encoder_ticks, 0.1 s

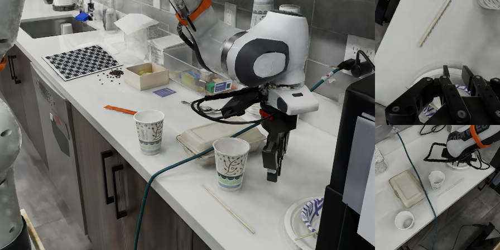R joints 9 22 -12 -122 3 143 54, 570 -37 117, -2 -4 -100, 86 52 -4, 27. Camera -17 -593 620, 49 75 -44, 84 -54 0
2149,2297,1913,658,2083,3677,2659,27

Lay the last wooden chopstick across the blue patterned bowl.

2229,2225,1888,546,2104,3718,2939,27
